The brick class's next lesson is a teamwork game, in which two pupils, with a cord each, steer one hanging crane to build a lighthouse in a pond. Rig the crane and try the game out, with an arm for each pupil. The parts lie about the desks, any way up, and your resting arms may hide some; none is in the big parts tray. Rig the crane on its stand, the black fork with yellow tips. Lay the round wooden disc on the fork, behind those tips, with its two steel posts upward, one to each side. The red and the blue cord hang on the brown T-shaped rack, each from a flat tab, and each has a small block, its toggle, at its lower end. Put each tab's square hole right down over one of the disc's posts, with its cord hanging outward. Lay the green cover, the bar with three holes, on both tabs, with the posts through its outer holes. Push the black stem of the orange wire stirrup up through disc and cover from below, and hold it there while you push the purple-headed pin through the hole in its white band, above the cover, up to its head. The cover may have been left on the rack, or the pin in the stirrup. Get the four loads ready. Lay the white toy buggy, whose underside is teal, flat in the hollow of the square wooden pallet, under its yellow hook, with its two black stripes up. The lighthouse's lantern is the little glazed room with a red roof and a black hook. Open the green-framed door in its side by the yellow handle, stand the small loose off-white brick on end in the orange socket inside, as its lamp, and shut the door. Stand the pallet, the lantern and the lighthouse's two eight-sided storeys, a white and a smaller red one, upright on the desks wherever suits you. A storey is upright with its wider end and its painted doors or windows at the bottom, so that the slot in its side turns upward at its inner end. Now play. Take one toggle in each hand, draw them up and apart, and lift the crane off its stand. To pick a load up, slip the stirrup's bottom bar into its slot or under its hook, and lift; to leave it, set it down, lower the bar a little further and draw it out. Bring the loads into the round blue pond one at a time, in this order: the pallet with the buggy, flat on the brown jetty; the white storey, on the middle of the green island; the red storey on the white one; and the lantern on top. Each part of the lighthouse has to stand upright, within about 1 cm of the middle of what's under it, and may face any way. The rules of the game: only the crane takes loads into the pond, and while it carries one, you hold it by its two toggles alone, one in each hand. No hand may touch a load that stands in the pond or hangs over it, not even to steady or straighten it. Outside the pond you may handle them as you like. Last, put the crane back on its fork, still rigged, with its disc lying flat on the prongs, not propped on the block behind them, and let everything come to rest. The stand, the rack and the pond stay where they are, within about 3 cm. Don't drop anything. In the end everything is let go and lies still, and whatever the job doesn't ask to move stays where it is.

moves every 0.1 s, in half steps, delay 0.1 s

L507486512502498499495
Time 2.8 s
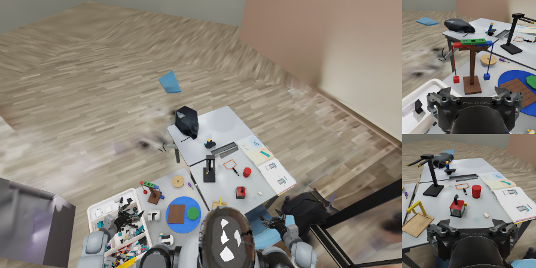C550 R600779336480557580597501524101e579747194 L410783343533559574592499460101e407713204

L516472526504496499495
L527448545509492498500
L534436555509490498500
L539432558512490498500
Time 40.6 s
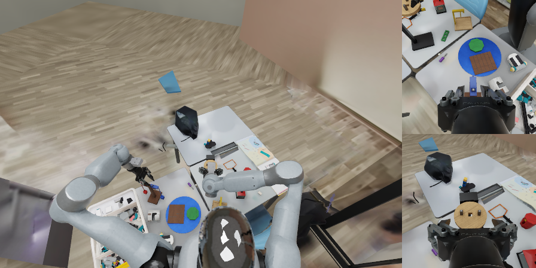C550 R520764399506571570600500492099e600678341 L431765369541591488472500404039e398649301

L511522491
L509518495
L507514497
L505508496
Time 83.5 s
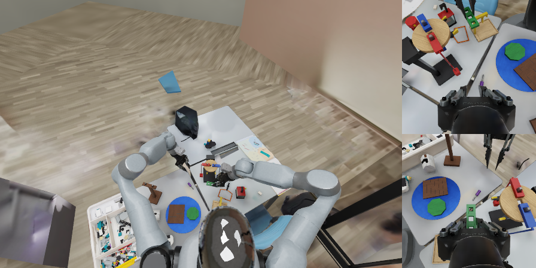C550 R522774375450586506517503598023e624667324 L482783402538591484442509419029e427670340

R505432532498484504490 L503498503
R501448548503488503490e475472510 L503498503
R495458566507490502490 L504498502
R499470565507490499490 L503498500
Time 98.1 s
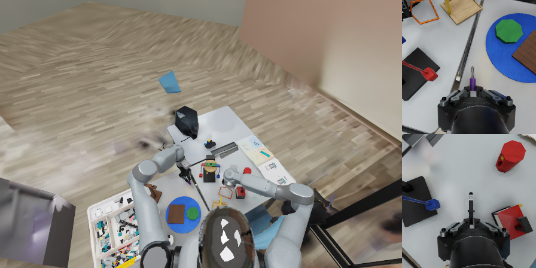C550 R552810388507596528593504463010e622712326 L483810394524594474428500431013e431690345

R470466504527492504491e516506485 L516428485495478494490
R477480500522494505491 L512442483495480494490
R479484499524494504491 L515440483495478494490
R477482500528494503491 L518434481492474493490
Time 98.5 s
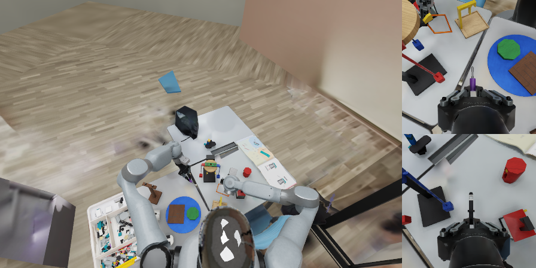C550 R547803391503587550594514470010e626712323 L486795390533591476443499418013e423682341

R478488495520494502491 L516446487495480494490
R478486492524494501491 L517450489494478492490
R479476499535492502491 L521444485491470489490
R475480482532490502491 L524440491490466488490
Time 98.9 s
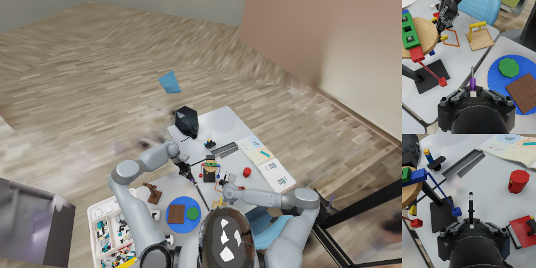C550 R543799392500576565595520477010e627714321 L489786388542588478458497409013e417678336

R479480481532492502491 L526448491490468488490
R480478478534490501491e503532482 L528454493490468488490
R484480474533490499491e504540476 L527456496489468486490
R486482470533492499491 L529462497487470487490
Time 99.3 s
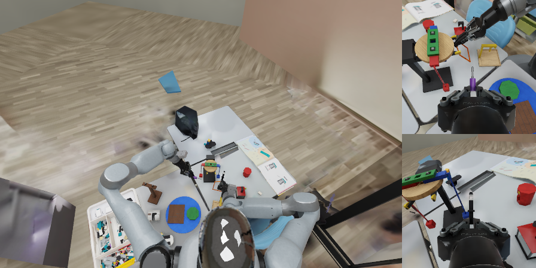C550 R540792390494552585596525491010e628720317 L495776386556581483484490402013e409677330

R488480469533492499491 L528466500487468487490
R485480469532492498491e501558463 L531466500489468486490e469516474
R482478471533494496491e501570450 L527470499489470486490e469518474
R483484473533496496491 L530474496487470487490
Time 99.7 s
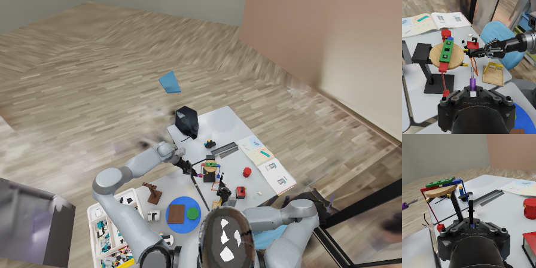C550 R537786385490531595597524502010e627729312 L500770387565575490504483402013e404678326

R477482478534496498491 L529476497487470487490
R465480485535496495491e473574460 L529478497486470486490
R457482488533498494491e467584450 L526480497484470487490
R449490498532506492491 L527482496483470488490
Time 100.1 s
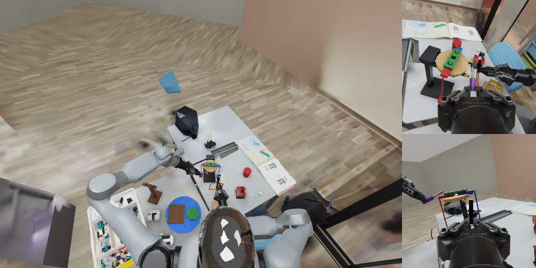C550 R529780382488505599598518511010e621743306 L505766387573568498525471408013e400681321

R439492508531510488491 L527482496483470488490
R453518518523518484491e411588464 L526486494481472487490
R478544523516526482491e411590444 L525486495481472487490e491494489
R501562536506528485491 L523490497483472488490e497488493
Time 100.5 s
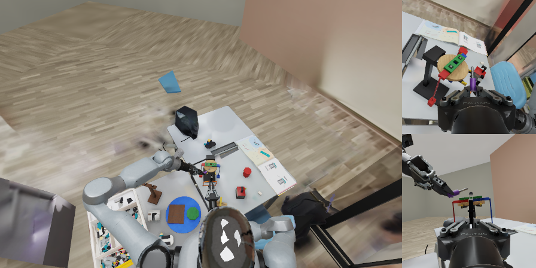C550 R519784386501487599600505500010e604759301 L511763386579561508543453423013e397683318

R508556551500524487491 L520492496484476490490
R511534542501518492491e452536467 L515496496489484493490
R505514547502508496491e470530460 L516496497487482493490
R507514553 L520494499484476490490
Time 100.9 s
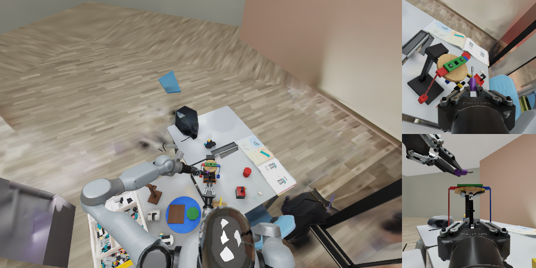C550 R520790394509486599600499491010e594766296 L514762386581558513550444434013e396682317

R507500543 L514496499489484493490e500490500
R501494536e485512481 L513496497489488493490e504486502
R497496538e481516474 L513494503488484492490
R506504533 L512498498489484493490
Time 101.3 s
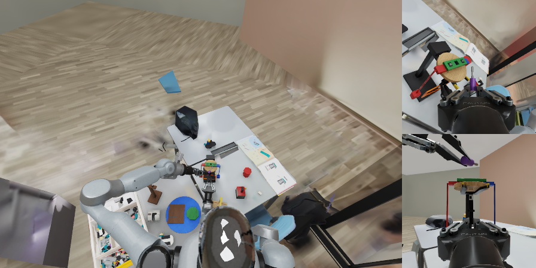C550 R520790403509486599600499490010e591768294 L517761385582555518555435447013e396682316

R504500520 L509498498492490496490
R499496508 L513496500487486493490
R498494504e494506487 L515496503480476488490
R498494504e495508484 L514500499477476488490
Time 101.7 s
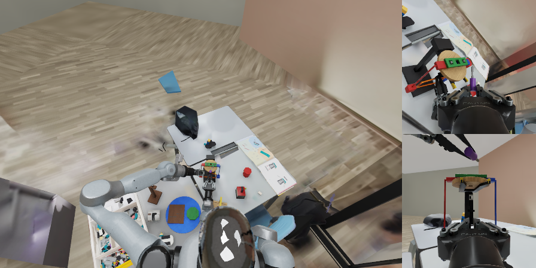C550 R521791406510486599600499490010e589769293 L520762385582552523557426465013e395684316

L510502500477476488490
L505502506479480486490
R497496500 L498506504476484486490
R497496500 L495504509484488490490
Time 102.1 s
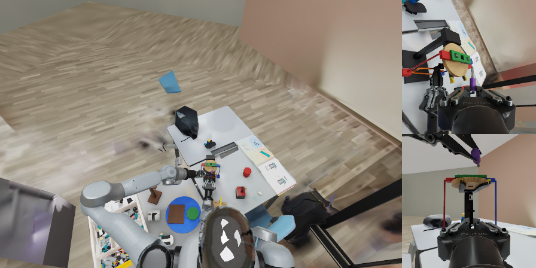C550 R521791406510486599599499490010e588770291 L521763385584549525553416486013e395686316

R499498498 L493504511488490492490
Re497506487 L495504509485490491490
Re497506487 L493502508491494495490
L495500507
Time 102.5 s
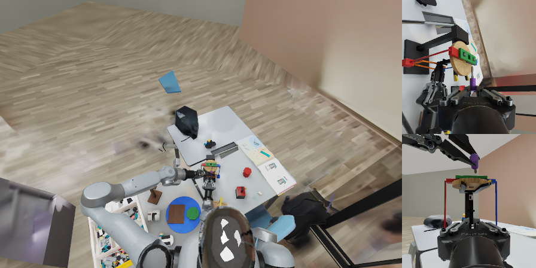C550 R521791405510486598599499490010e588770290 L520764385584547525550413495013e395687316

L498498507
L499498506
L501498504
L500498503
L498496504
L501496504
L501496504
L501496504
L499496506
L499496506
L500498503
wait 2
R498492501
R498484501498498501491
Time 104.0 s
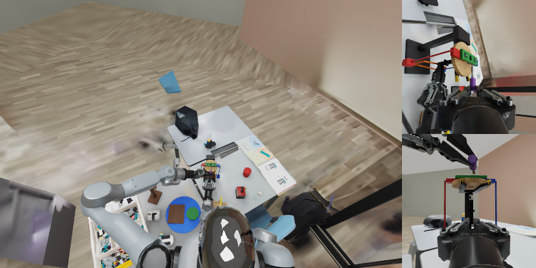C550 R520790405510486599599499490010e588771290 L520764386584547526550413495013e395687316

R500482500
R504484502
R503486503
R504486502
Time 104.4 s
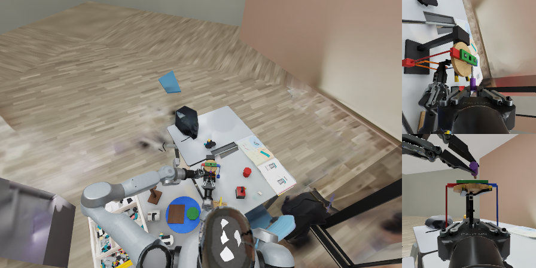C550 R520787405509487599600500491010e589771289 L520764386584547526550413495013e395687316

R504486502e501504492
R503486503e500504490
R503486500
R502482499
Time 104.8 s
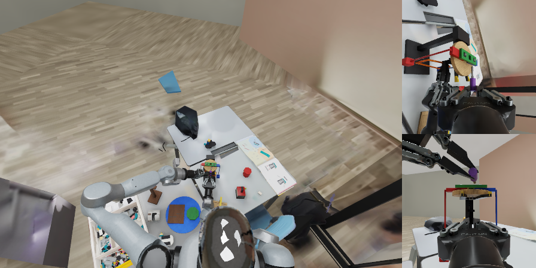C550 R520784406509487599600500491010e590771289 L520764386584547526550413495013e395687316

R502480499
R503480500
R503478500
R504476502
